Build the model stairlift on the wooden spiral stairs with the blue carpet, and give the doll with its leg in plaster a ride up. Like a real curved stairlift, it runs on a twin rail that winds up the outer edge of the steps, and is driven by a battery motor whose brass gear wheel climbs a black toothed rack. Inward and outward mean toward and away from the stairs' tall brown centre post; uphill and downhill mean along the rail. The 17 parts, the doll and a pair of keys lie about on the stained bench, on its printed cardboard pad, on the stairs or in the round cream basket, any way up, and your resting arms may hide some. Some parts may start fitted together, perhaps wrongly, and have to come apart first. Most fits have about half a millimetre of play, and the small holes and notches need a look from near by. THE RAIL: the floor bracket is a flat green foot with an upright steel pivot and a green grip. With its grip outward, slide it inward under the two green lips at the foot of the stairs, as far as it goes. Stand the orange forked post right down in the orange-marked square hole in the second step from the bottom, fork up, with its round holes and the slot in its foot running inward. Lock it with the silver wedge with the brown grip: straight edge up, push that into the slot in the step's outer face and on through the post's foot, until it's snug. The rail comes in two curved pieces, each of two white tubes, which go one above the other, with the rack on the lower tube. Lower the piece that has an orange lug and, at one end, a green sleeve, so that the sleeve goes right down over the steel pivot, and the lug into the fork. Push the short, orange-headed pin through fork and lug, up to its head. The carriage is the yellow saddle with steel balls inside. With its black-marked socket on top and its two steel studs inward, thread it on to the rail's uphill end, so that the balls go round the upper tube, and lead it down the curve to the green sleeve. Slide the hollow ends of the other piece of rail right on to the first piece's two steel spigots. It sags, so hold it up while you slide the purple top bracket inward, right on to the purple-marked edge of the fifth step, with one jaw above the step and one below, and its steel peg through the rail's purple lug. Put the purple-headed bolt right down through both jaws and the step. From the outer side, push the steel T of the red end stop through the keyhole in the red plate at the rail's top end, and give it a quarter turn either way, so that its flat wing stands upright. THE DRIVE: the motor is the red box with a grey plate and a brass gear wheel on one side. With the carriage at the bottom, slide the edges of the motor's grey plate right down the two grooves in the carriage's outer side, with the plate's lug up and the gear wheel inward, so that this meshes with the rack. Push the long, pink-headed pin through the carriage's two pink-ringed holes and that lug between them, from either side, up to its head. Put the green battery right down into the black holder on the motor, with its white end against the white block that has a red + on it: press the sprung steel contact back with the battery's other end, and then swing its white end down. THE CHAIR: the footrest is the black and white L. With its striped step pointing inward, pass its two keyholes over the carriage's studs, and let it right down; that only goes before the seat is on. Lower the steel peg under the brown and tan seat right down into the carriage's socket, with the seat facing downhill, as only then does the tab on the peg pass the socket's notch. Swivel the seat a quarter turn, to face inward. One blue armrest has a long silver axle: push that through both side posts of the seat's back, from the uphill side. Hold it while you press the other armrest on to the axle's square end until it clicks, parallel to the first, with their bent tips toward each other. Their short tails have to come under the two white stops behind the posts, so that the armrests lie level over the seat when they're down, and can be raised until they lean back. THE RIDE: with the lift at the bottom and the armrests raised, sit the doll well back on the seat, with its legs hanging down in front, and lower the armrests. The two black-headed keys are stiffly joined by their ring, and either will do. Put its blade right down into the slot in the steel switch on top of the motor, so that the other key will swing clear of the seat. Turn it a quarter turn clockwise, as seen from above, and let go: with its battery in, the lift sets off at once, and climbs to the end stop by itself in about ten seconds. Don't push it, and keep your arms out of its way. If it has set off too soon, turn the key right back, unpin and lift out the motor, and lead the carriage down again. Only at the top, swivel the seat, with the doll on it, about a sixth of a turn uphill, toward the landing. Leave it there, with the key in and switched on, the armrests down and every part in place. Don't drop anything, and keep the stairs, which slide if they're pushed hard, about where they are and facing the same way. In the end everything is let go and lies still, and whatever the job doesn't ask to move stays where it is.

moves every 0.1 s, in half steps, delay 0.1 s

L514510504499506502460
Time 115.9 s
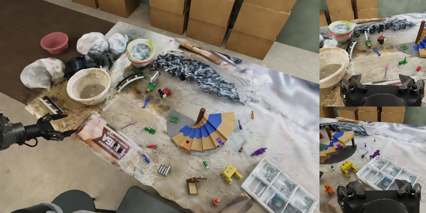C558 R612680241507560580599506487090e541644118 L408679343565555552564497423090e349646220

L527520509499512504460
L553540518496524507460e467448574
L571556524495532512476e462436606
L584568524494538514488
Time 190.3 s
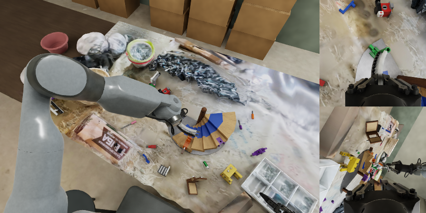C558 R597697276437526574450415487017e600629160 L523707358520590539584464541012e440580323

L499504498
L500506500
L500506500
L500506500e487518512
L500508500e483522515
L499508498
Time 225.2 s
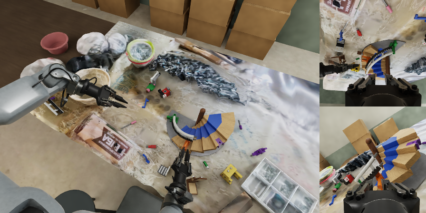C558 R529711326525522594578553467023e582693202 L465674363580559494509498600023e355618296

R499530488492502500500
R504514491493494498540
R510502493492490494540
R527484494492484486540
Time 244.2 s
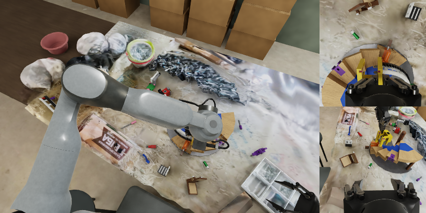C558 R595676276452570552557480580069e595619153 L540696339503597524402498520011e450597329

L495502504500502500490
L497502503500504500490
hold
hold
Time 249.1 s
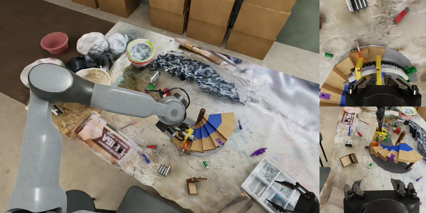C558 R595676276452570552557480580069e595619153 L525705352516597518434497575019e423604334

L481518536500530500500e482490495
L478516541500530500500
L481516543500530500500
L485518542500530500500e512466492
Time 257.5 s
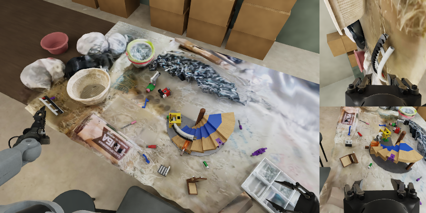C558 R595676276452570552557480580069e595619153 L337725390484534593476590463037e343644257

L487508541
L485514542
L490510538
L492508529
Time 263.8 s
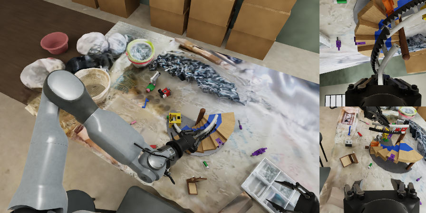C558 R595676276452570552557480580069e595619153 L555678333574536557445482582012e432613335

L587532498528516504490
L575536508528514503490
L543536519519508501490e531544500
L523530516513506501490e505544503
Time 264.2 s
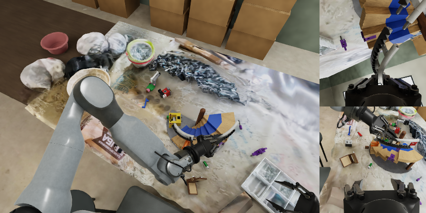C558 R595676276452570552557480580069e595619153 L570685331579527555454466582012e447617335

L497522519506502500490
L483516515
L484510511
L494506500e488512503
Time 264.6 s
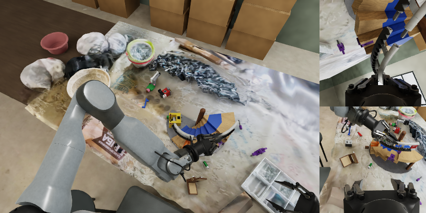C558 R595676276452570552557480580069e595619153 L569688335579526555455464582012e446621335

L499500496e492510502
hold
hold
hold
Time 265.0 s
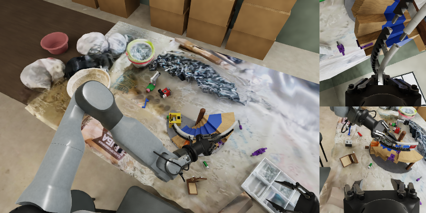C558 R595676276452570552557480580069e595619153 L568688335579526555455464582012e445623335

L498500501
L494500502499500496490
L492502502
L490506503498500499490
L491506505e476518505
L491506505e476520505
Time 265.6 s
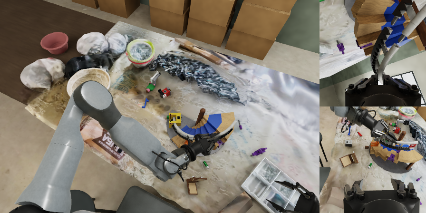C558 R595676276452570552557480580069e595619153 L567688335580525555455465582012e443624336

L492506502
L494502500
L492504502
L492506502
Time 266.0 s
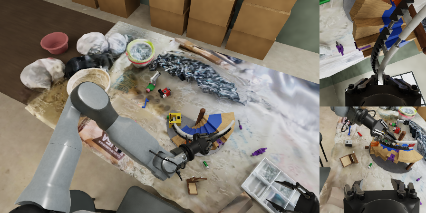C558 R595676276452570552557480580069e595619153 L565689336580525555454466582012e440626336

L494506502
L496504501
hold
hold
hold
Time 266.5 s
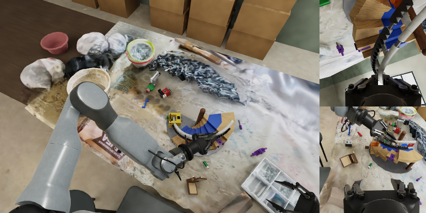C558 R595676276452570552557480580069e595619153 L565690336580525555455466582012e439626336

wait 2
L496502501
L494502502
L492504502
L494502502
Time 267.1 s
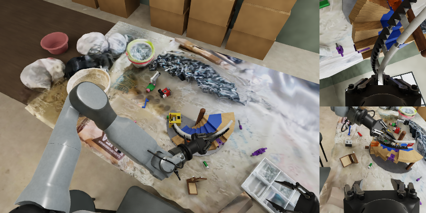C558 R595676276452570552557480580069e595619153 L564690336580525555455466582012e439626336

L494504502
L492502502
L493504504
L494502502
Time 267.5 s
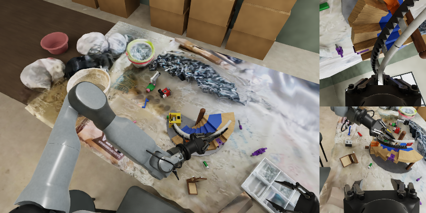C558 R595676276452570552557480580069e595619153 L562691337580525555454466582012e438626337

hold
hold
hold
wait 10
R505510511498496494464
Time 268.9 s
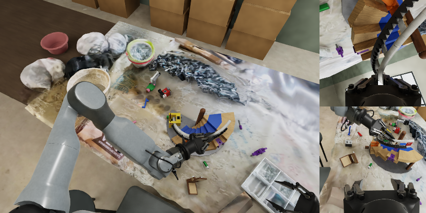C558 R595676276452570552557480580069e596619153 L562691337580525554455466582012e437626337

R512520521499492488464
R523534545498482478474
R532548562494476471492
R531552581493472467500
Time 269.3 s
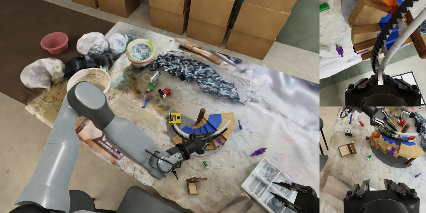C558 R600682280458578546548475584035e600624160 L562691337580525554455466582012e437626337

R529552587493470467500
R528548592492470465500
R528548592492470465500
R526546590490468463500
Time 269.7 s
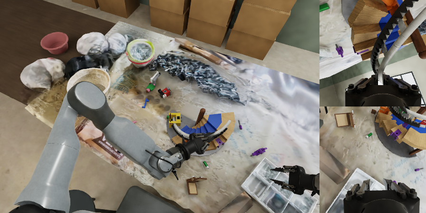C558 R611695296476592531520473594034e609637185 L562691337580525554455466582012e437626337

R526550586487470462500
R523548589485470463500e507494621
R526548584485470463500e502478616
R536542581485470461500
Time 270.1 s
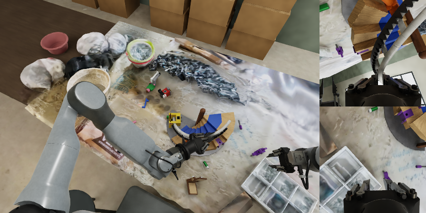C558 R617704310495598520496480598034e610641205 L562691337580525554455466582012e437626337

R533542580485472461500
R522542571486474466500
R515538560487476470500e484470582
R512526542490484480500e488460560
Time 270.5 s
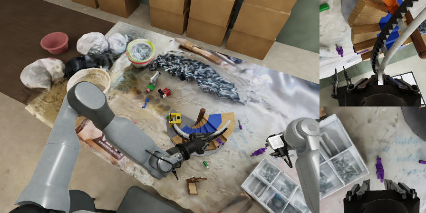C558 R625714325519598511473495596034e608640225 L562691337580525554455466582012e437626337

R514512527493490483500
R511502516498496492500
R499502504
hold
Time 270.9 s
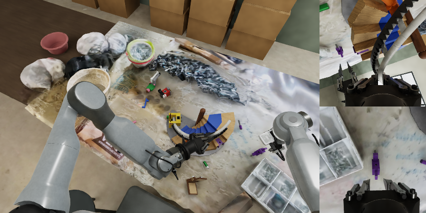C558 R627715329526596509468500595034e607636231 L562690337580525554455466582012e437626337

hold
hold
R502516501
R505532503
R508548500
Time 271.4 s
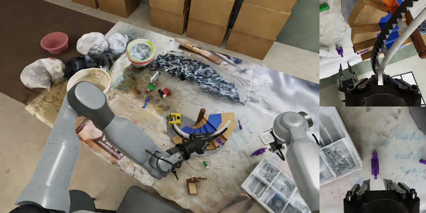C558 R627717329526596509468499595034e606636232 L562690337580525554455466582012e437626337

R508552500e496494514
R508544500e496486516
R513528501
R507512504
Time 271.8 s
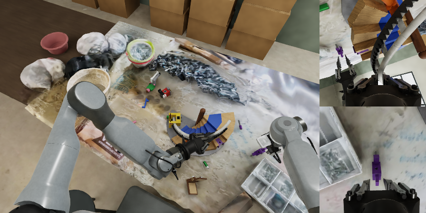C558 R629726329525596509468500595034e606636233 L562690337580525554455466582012e437626337

R501506502
hold
hold
hold
R500502500499500498466
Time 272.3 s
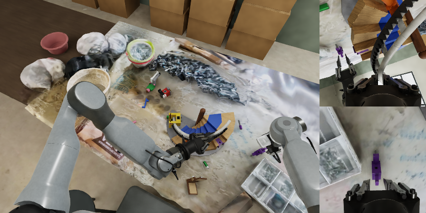C558 R629726330525596509468500595034e606636234 L562690337580525554455466582012e437626337

R500502500499500498466
R498502499500500500477
R499500498498500501493
R499500498498500501493
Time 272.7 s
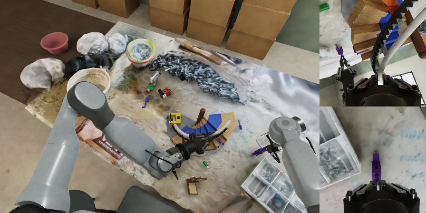C558 R629726330526596508468500595008e606636234 L562690337580525554455466582012e437626337

R500500500500500500493
hold
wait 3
R499482498
R499462498
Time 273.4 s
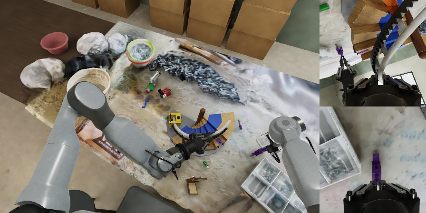C558 R629726329526596508468501595008e606635234 L562690337580525554455466582012e437626337

R499444502
R497436505503502503493e505458495
R484452502507510510493e507460488
R482464495510516514493
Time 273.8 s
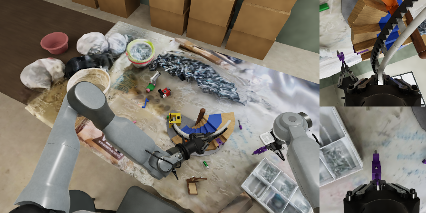C558 R627716329523597509471498596008e607631231 L562690337580525554455466582012e437626337

R463478486514526527493
R449478481519536536493
R445480476520542540493e518492432
R442482471518542543493e516492425
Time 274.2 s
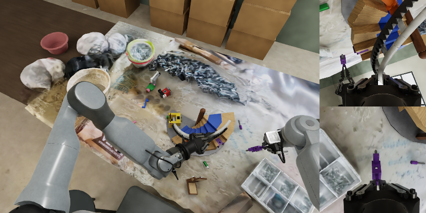C558 R616713326502598518497482598008e609630222 L562690337580525554455466582012e437626337

R447482467516542541493
R446482470516544543493
R441486469516544543493
R443488466514546544493
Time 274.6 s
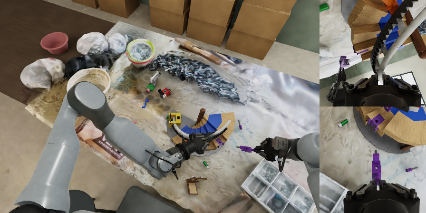C558 R605710322482594530530476592008e611630209 L562690337580525554455466582012e437626337

R441490469513546544493
R440492471512546542493
R439498474508548543493
R435504475506548544493
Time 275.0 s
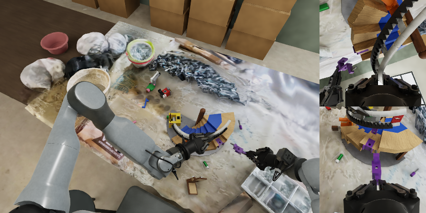C558 R592707318467582548566483574008e611633193 L562690337580525554455466582012e437626337

R443510481504542536493
R446514484500536531493
R457514502500524521493
R465516514499512513493
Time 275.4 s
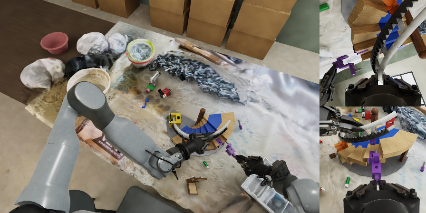C558 R581709316464571561587502549008e609634183 L562690337580525554455466582012e437626337

R472514525502504506493
R474514526
R484508517
R494502508
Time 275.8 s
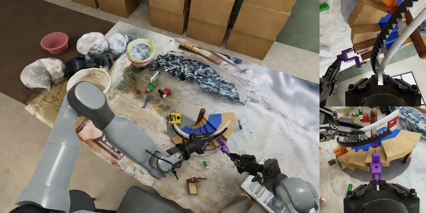C558 R577712320464570562588503548008e610635185 L562690337580525554455466582012e437626337

hold
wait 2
R500502500498502501493 L502504501498502501490
L504504501
R498502501498500499493 L506504500499502502490
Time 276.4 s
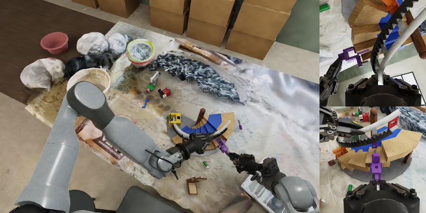C558 R577712320464570561588504547008e610636186 L562691337580525554455466583012e437626337

R497504503 L506504500
R496502507 L504504501
R498502507 L504502499
R499502504
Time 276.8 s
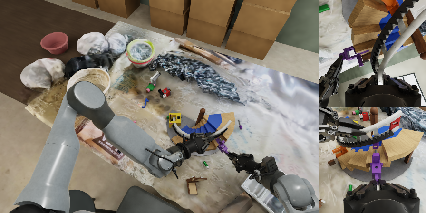C558 R576713321464571561588504547008e610636188 L563691337581526553456466583012e437625337

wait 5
R499500502
R498500507 L501498498499502498490
R496500507
R496500507
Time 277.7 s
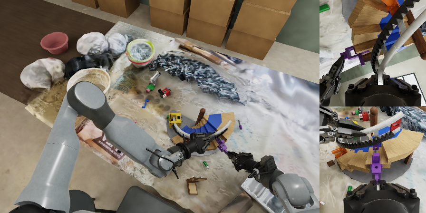C558 R576713322464571561588504547008e610636189 L563691337581526553456466583012e437626337

R497500505
hold
hold
hold
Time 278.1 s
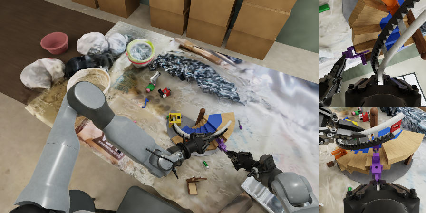C558 R575713323464571561588504547008e610637190 L563691337581526553457466584012e437626337

R499500502
R495500505
R495500505
R495500505
R496500507
R497500505
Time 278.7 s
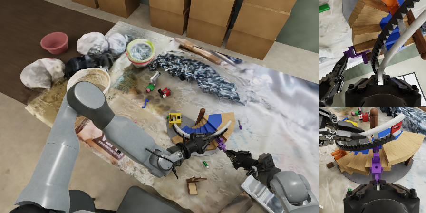C558 R575713324464571561588504547008e610637191 L563691337581526553456466584012e437626337

R497500503
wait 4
R497500503 L501500498
R496500507
R494500510 L501500496
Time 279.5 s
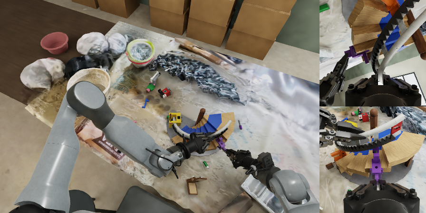C558 R574713325464571561588504547008e611637191 L563691337581526553456466584012e437626337

R495500505 L501500496
R495500505 L501500496
R496500507
R494500508
